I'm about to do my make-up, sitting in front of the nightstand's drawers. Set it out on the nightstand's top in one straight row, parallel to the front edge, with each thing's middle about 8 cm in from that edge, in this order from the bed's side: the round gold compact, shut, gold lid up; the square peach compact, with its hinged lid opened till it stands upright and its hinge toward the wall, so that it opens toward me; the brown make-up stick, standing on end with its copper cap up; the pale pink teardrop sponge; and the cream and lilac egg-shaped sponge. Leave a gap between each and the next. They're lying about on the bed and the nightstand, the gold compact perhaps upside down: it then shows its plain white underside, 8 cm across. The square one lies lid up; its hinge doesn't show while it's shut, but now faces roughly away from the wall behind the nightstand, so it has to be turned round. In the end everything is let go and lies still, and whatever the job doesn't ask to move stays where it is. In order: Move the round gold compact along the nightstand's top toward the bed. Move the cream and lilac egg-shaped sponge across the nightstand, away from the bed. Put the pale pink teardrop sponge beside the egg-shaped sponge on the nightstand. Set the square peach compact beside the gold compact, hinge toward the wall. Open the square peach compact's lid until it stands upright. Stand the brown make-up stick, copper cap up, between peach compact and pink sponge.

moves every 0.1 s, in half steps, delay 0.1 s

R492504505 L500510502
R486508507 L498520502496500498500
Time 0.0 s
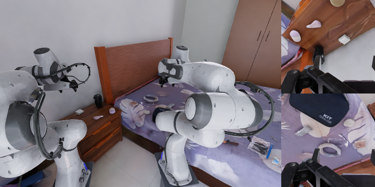C527 R555601481492589545402500482089e565555332 L380599455493587548401500485089e415555308

R467522516 L496546506492498499500
R448532528498500500500 L495570512488496497500
R421550542496500500500 L489606519484494495500
R400562553 L486632525477492494500
R378578563492500501500 L482660529473490492500
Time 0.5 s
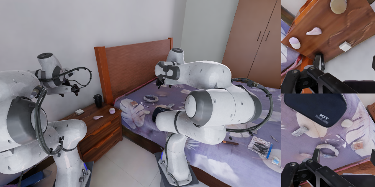C527 R550605482492589545402501481089e565552334 L381608455494590544401501485089e414553310

R367590568492500501500 L482676533469488492500
R357596571490500501500 L481686538467486492500
R353600573490500501500 L481692538465486493500
R351598575488500503500 L479694540463486493500
R347596579488500503500 L479696542463486493500
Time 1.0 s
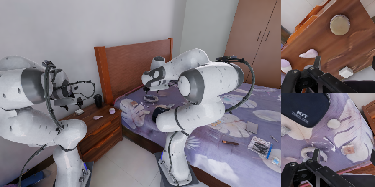C527 R525622493494591542402503479089e561537355 L379642458496596526402502480089e410536335

R345596580488500503500 L479686544465486493500
R344598582490500503500 L481678547467486492500
R348600585490500501500 L485654547471488494500
R350600587490500501500 L487634545476490496500
R348596589490500503500 L491598541484492497500
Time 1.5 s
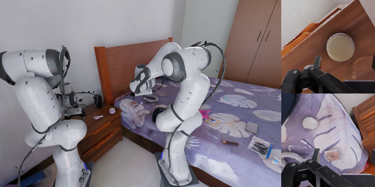C527 R500638502493593537403502478089e551529383 L377670460499600508403501474089e402529372

R346594590492500503500 L493570537490492499500
R342586592492500505500 L496540528494494498500
R340578592492502505500 L498518524
R340576588490502503500 L499506520
R344574586490502499500 L501500516
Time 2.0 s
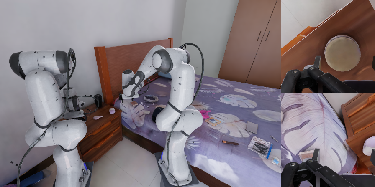C527 R471655515492594533403500475089e542535419 L375684464500600499404500472089e398532391

R350582583492502497500 L503500514
R358588583492502497500 L503500512
R373598577494502496500 L503500512
R385604575494502494500 L503500512
R407596567496502494500 L503500512
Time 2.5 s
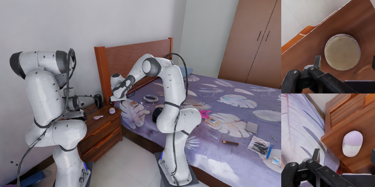C527 R447668524491596527403498474089e531550440 L375684464500600500404500472089e398532392

R422584560498502494500 L503500512
R444560550 L503502510
R461540541 L502502506
R478518532
R490504525504502496500
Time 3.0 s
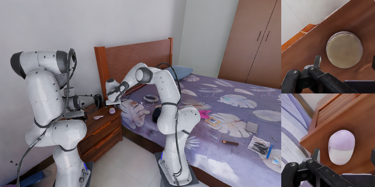C527 R433684531491597523404498474089e521567451 L375684466500600500404500471089e398532392

R497496518504502496500
R501494514504502494500
R503496512504502494500
R503496510502502494500
R503498510502502494500
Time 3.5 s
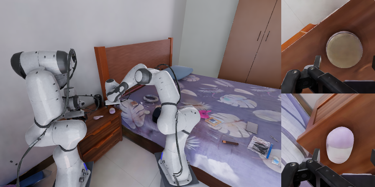C527 R431684533491597524403497474089e520569452 L375684466500600500404500471089e398533393

R503498510502502494500
R503498510
R503498510
R503498508
R503498508
R501498508
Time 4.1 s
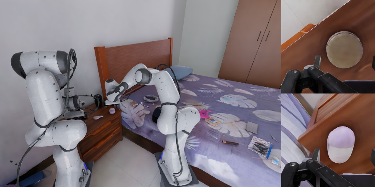C527 R432684533492597524403498474089e520569452 L375684466500600500404500471089e398533393

R501498508
R501500508
R502500506
R502500506
R502500506
R502498506
R502498506
R502498506
R502498506
R502498506
R500498506
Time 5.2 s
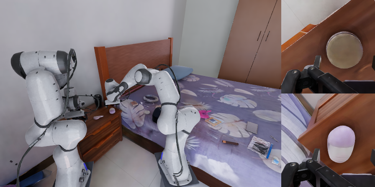C527 R432684533493597524403499474089e519570452 L375684466500600500404500471089e398533393

hold
hold
hold
hold
hold
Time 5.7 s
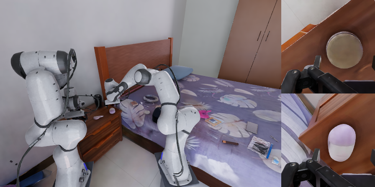C527 R432684534494597524403500474089e519570451 L375684466500600500404500471089e398533393

hold
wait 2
R500506500500498500500 L500502500
R498512502500494500500 L500506500
R498518504500492500500 L498508500
R496520506500490502500 L498510500
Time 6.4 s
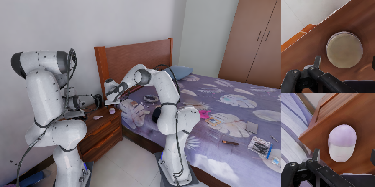C527 R432685534494597525403501474089e519571452 L375684466501600500404500471089e398533393

R494520506500488502500 L498512502
R495518508500488502500 L498514502
R493518511500488504500 L498514504
R493518511502490504500 L496514506
R491518511502490504500 L496514506
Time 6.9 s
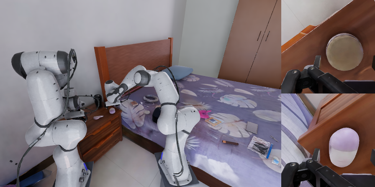C527 R432688534495597524404502472089e518573453 L376685465501600499405500470089e398533394

R491518511502492504500 L497514508
R489518511502492506500 L497516508
R489518511502492506500 L497516508
R489518511500492506500 L497518510
R489518511500492506500 L497522510
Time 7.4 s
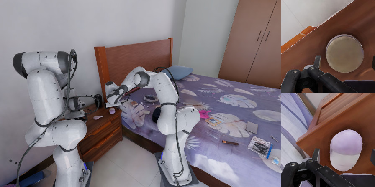C527 R432692535495597524404502471089e517575454 L375686465501600498405500469089e398533395

R487518511502492506500 L497524510506502502500
R487518511502492506500 L497526510506502502500
R487520509502492506500 L497526510504504502500
R487518509502494506500 L499524510504504502500
R489512509502494506500 L499526510504506502500
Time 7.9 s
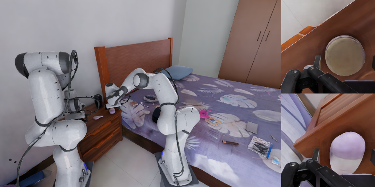C527 R432695536494597524405502470089e517578455 L375689465501600498405500468089e398534398

R489506509502494504500 L499526512506506502500
R490500507502494504500 L499528512506506502500
R490498507502494504500 L499528510506506502500
R492498505500494504500 L501528510504506502500
R492500505500494504500 L501524510504506502500
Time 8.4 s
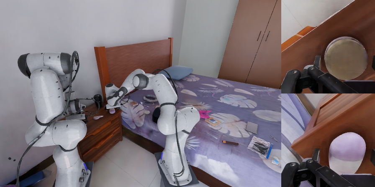C527 R431697536494597524405502470089e516579455 L375693465501600498405500468089e397536401

R494500504500494504500 L499524512504504502500
R494500502500494504500 L499524512506504502500
R494500502500494504500 L501524512506504502500
R494500502500494504500 L501524510506506502500
R494500502500494504500 L501522510506506502500
